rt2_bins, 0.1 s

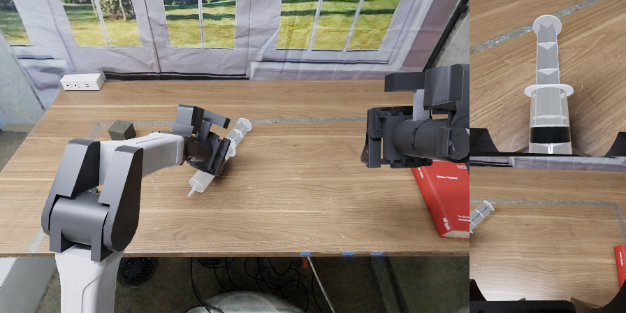R 348 -257 220, 77 1 -64, 1 -100 0, 55. L 523 79 18, 59 -40 -71, -56 -83 1, 45. Camera -23 35 627, 69 -2 -72, -4 -100 -1

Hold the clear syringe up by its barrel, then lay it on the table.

0 130 128 123 131 124 138 108 129 128 128 128 127 130 255
